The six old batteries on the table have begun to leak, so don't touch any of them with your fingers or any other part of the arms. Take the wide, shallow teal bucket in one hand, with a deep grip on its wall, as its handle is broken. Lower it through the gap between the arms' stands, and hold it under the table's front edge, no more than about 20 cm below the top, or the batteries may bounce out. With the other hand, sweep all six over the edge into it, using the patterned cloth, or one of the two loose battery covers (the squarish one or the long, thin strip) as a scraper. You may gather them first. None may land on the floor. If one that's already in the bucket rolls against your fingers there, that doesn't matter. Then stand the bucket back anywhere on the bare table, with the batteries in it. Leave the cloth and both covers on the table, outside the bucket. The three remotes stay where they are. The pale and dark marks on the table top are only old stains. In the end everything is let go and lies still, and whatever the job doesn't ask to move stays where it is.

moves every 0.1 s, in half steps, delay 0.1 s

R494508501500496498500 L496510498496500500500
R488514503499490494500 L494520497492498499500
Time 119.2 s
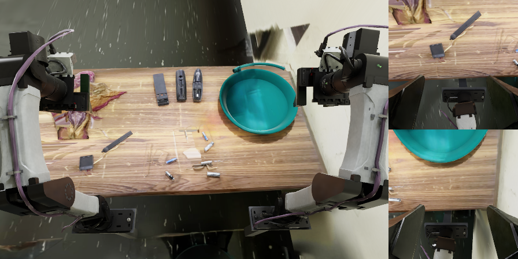C560 R590639356499587550600500501087 L415642349501589545600499500087

R473532506497480486500 L488544495484496499500
R459540511500468480500 L481564492476494498500
R455546512502462474494 L475578492472492498500
R459542515507462470494 L470580493472492498500
R462538519509462469494 L470580493472494498500
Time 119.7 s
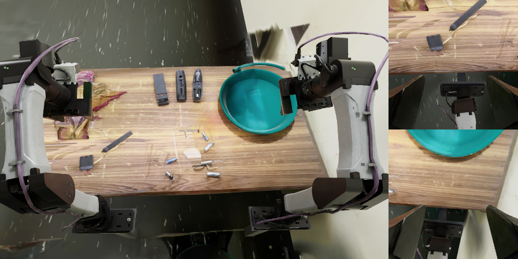C560 R581650356497591542597493522082 L413654347502595530600497504087

R462538521509460469500 L470578493472494498500
R464540523509460469495 L471580491472494498500
R464542523509460469500 L471580491470494499500
R462542523509460469495 L471580487470496499495
R462540525509460469500 L471580487470496499495
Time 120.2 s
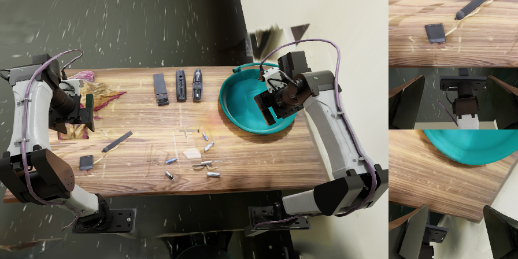C560 R571661357500592539587480546077 L408669345503599513599496509086

R462542525507460468495 L471582484468494497495
R462548527505460468500 L471580484468494497500
R460556527503460466495 L471580482466494497500
R458560526501460466500 L474580480466494497500
R460560527501460468495 L474580478466494497500
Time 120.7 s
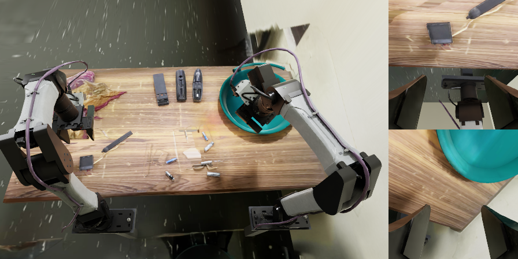C560 R560673359505592539564467570070 L403687344505600493599496515081

R461558529501462468500 L474580476464494497500
R473566532501470470495 L474578476464494497500
R485568535500476472500 L476574474464494497500
R497552530502486478500 L484550475472496498500
R506544529504492482500 L490528477480496498500
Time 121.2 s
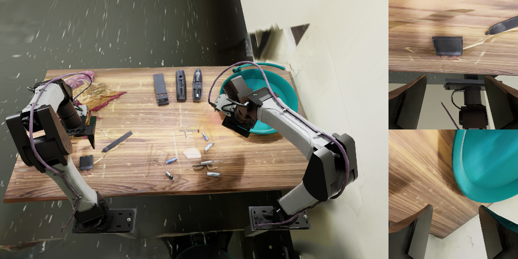C560 R554686363511592537544462581065 L398703343507596474598498519081

R508536527503496486500 L496510480484498499500
R510538525501498486500 L498508478484498497500
R512538521499500486500 L498508478484496497500
R515534517501502488500 L498508478484496497500
R515526511501502488500 L498502480486498497500
